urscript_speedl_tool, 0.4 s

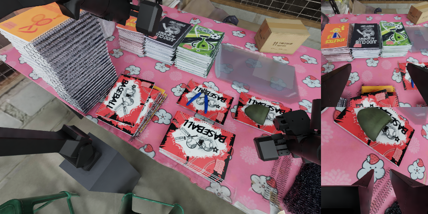R 370 435 148, 28 85 45, 93 -35 7, 24. L -58 218 411, 41 62 66, 85 -1 -52, 86. Camera 516, -1 85 52, 100 1 0

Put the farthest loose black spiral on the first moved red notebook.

speedl(in_tool([-0.125, -0.017, -0.023, 0.02, -0.30, 1.50]), a=5) # right
rq_move(194) # right
speedl(in_tool([0.000, 0.000, 0.000, 0.00, 0.00, 0.00]), a=5) # left
rq_move(0) # left
